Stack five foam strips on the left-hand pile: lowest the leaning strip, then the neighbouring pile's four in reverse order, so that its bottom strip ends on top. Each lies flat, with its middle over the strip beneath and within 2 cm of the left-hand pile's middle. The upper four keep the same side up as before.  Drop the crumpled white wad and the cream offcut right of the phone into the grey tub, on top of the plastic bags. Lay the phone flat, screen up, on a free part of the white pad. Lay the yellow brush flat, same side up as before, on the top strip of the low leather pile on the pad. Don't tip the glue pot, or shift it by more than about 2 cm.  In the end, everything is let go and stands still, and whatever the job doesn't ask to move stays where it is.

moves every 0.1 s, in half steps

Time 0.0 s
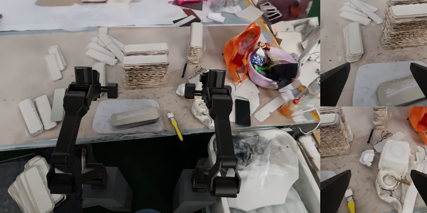C558 R555675381497566575600501502087 L439677382496565576600504502087

L477512507497498500482
L455522515494496502482
L420540526490492503495
L398550534487490506506
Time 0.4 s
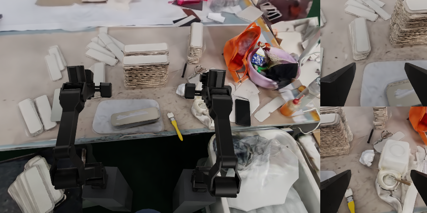C558 R555675381497566575600501502087 L428683386493569572600505506070

L380558538484488506500
L380558538485488504500
L378558538485488504500
L380558538484488503500
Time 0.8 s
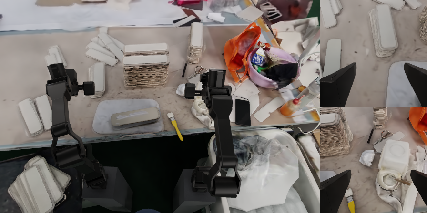C558 R555675381497566575600501502087 L403696393485576563599508514069

L380556538483488504500
L378556538484488506500
L376556539484488506500
L378556538485488504500
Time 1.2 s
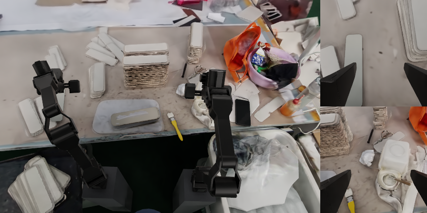C558 R555675381497566575600501502087 L382706400479582554597512519069

L389558533485488504500
L401562531485488504500
L427570525493492504500
L446574517
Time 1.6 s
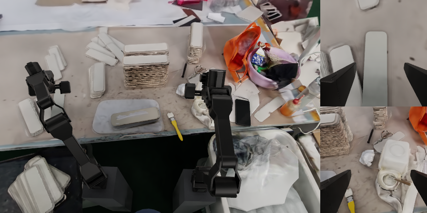C558 R555675381497566575600501502087 L362720405473586544595517525069

L469558510
L484540506
L494516502
L497504500
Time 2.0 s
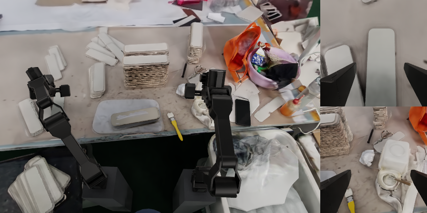C558 R555675381497566575600501502087 L358729407473586544595517526069

hold
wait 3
L502526490498504501500
L506552482
L506560485
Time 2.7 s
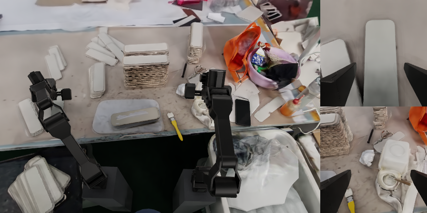C558 R555675381497566575600501502087 L359735404474586544596517523069

L502550493
L500534500
L500524500
L500512500
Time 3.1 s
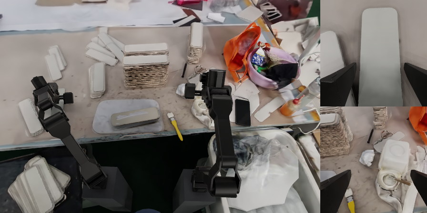C558 R555675381497566575600501502087 L359741404474586544596517523069

L500504500
L503504500
L503504500
L500504500
hold
L500502500500502500495
L502504499500502500495
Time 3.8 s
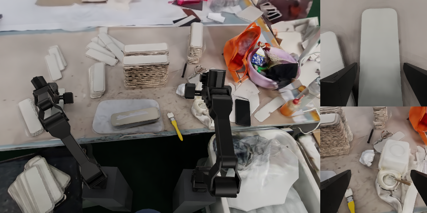C558 R555675381497566575600501502087 L359741404474585545596517523064

L499504498500500500495
L499502498500500500495
L500500500500500500495
L500500500500500500495
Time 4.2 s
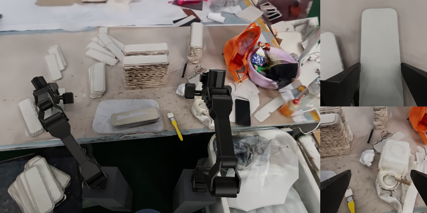C558 R555675381497566575600501502087 L359741404474585545596517523057

L500500500500500500495
L500500500500500500495
L500500500500500500508
L499476498
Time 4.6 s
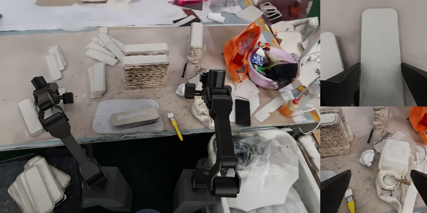C558 R555675381497566575600501502087 L359741404474586545596517523057

L497450497
L476452484502492499500
L454462473505484496500
L416482448508470494500
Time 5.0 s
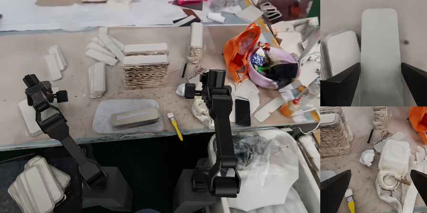C558 R555675381497566575600501502087 L352734400472586543594515531057

L392490434511460491500
L382494429512458490500
L389494434512460492500
L419496451510470494500
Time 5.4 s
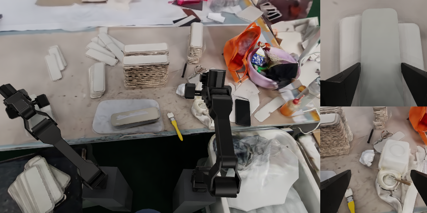C558 R555675381497566575600501502087 L330734387465585540582507557057

L441500464506478495500
L469510482503490497500
L486516493
L497512500
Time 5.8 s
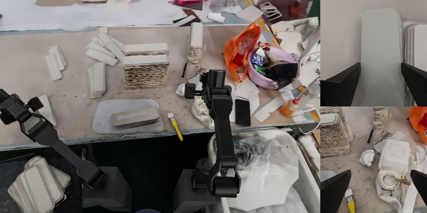C558 R555675381497566575600502502087 L324736383464585539577504564057

hold
L500494503
L500494503
L498496501
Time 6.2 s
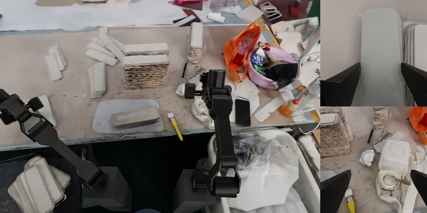C558 R555675381497566575600502502087 L324736384464585539577504563057

hold
hold
L500500500500498500514
L501498502500498500509
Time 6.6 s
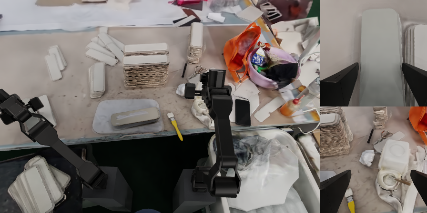C558 R555675381497566575600502502087 L324736384464585539577504563062

hold
L500498500500500500495
L506486500
L510474502
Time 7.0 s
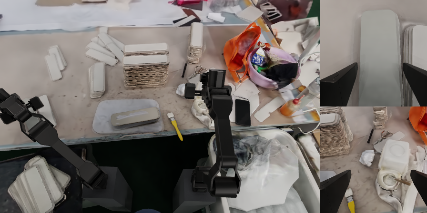C558 R555675381497566575600502502087 L324735384464585539577504563065

L534480513499506498500
L558492525496510498500
L577504532495512497500
L581504534495512497500
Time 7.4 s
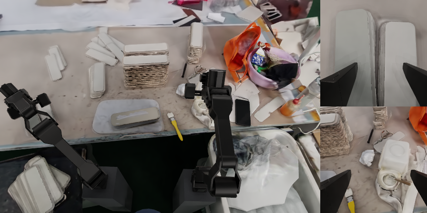C558 R555675381497566575600502502087 L337733389468586539582504558065

L563506525495508497500
L544508518496506498500
L519516507
L508522504
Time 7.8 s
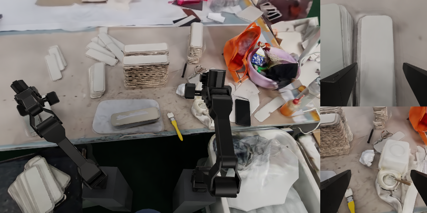C558 R555675381497566575600502502087 L345734392470587539584505554065

L502514499
L502508499
hold
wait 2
L497510497
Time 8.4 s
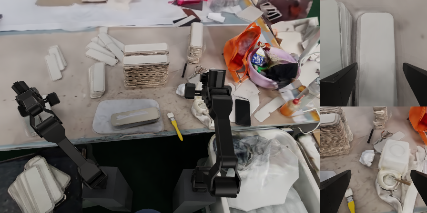C558 R555675381497566575600502502087 L345736392470587539584505554065

L495520497
L496520495
L499516498
L500508500
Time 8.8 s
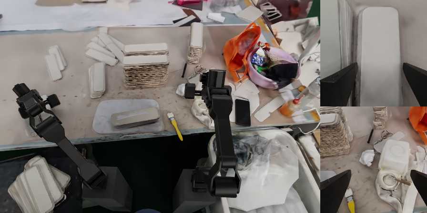C558 R555675381497566575600502502087 L344739391470587539583505555065

hold
hold
hold
L500500500500500500495
L500500500500498500495
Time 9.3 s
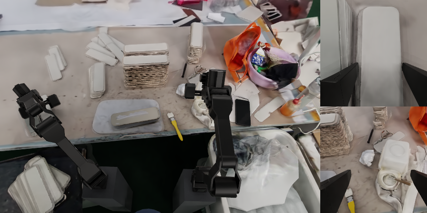C558 R555675381497566575600502502087 L344739391470587539584505555060

L500500500500500500495
L502500499500500500495
L503500500500500500495
L500502500500500500495
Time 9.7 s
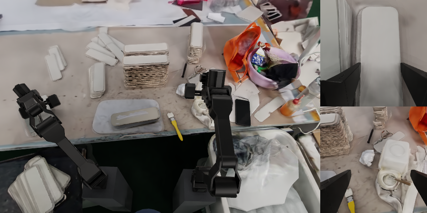C558 R555675381497566575600502502087 L344740391470587539584505555056

L500500500500500500495
L500498500500500500495
L500478500500500500508
L499456498
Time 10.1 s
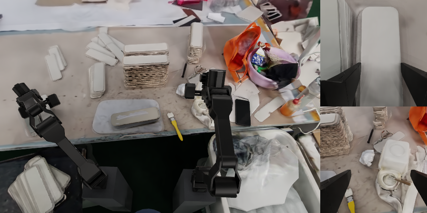C558 R555675381497566575600502502087 L344737391470587538584505555055

L479456491500496500500
L459466482500492500500
L433482470500490500500
L417494463500488500500
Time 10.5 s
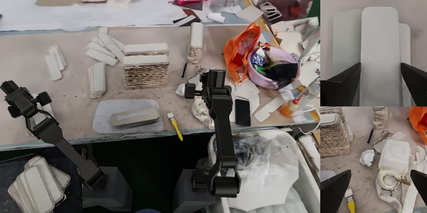C558 R555675381497566575600502502087 L334731388467587537580505559055

L427502470500488500500
L447506477500490500500
L474514491
L486518496
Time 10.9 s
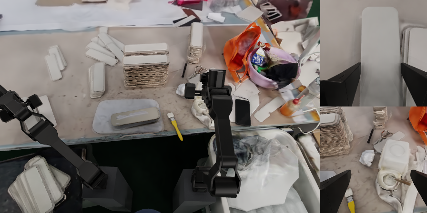C558 R555675381497566575600502502087 L324733383465587535577505564055

L496514498
L500506500
hold
hold
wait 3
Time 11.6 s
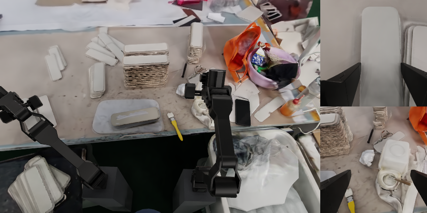C558 R555675381497566575600502502087 L324734383466587535577505564055

L500500500500500500514
L500500500500502500511
L499498498500500500505
hold
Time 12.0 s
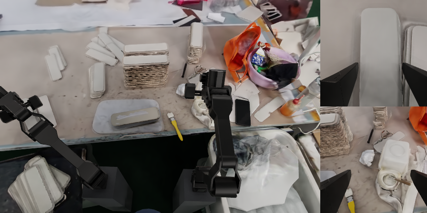C558 R555675381497566575600502502087 L324734383466587535577505563064

L505486503
L512474505500502500500
L543480516500508500500
L569494528500514500500
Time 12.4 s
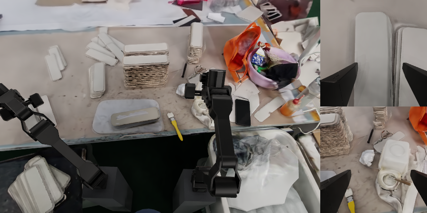C558 R555675381497566575600502502087 L329731385467587536579505561065

L581504534500514500500
L580504532500514500500
L555514522500510500500
L534526513
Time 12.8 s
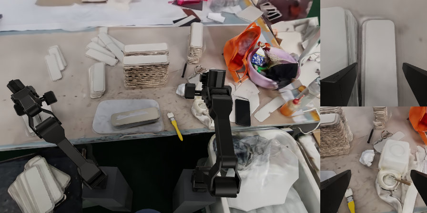C558 R555675381497566575600502502087 L343732391470587539584505554065

L511530504
L504530502
L501516502
L502508499
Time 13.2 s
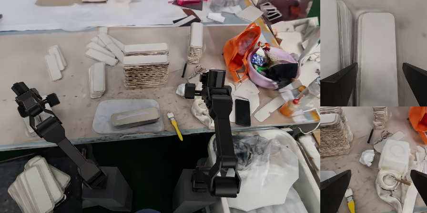C558 R555675381497566575600502502087 L344737391470587539584505554065

hold
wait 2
L497512500
L496522501
L497522500
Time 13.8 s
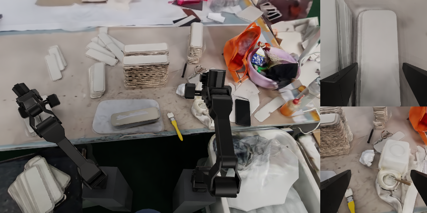C558 R555675381497566575600502502087 L344739391470587539584505554065

L500516500
L500508500
hold
hold
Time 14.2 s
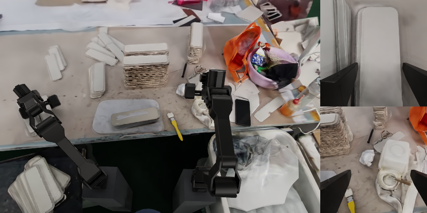C558 R555675381497566575600502502087 L344740391470587539584505554065

hold
L500502500500500500495
L500502500500500500495
L500500500500500500495
L500500500500500500495
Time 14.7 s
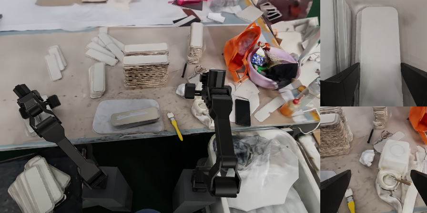C558 R555675381497566575600502502087 L344740391470587539584505554058

L500500500500500500495
L500500500500500500495
L500500500500500500495
L500500500500500500495
